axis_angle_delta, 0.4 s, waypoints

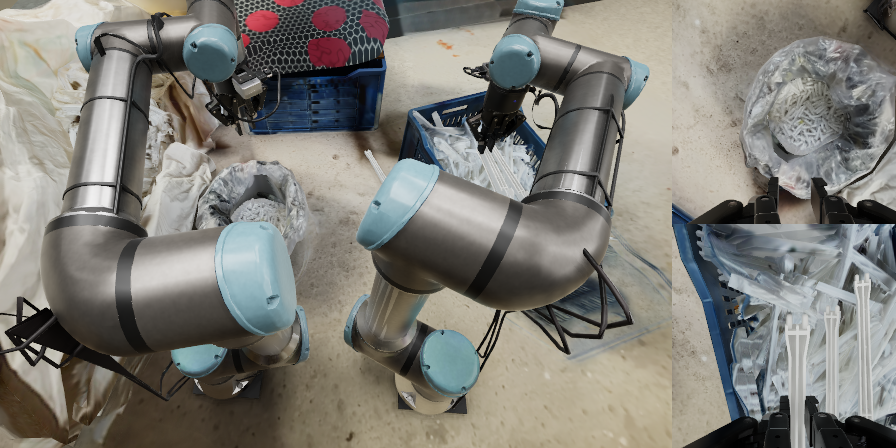R 478 -346 302, -13 -3 -99, 24 -97 0, 15. L 459 217 349, 0 1 -100, -67 75 0, 30. Camera -156 -32 953, 52 3 -85, 7 -100 0

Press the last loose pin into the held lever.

right position: -0.7 -3.2 0.3; rotation: -0.02 0.09 1.00 9.4; gripper: 0.0
left position: 0.0 0.0 0.0; gripper: 3.0
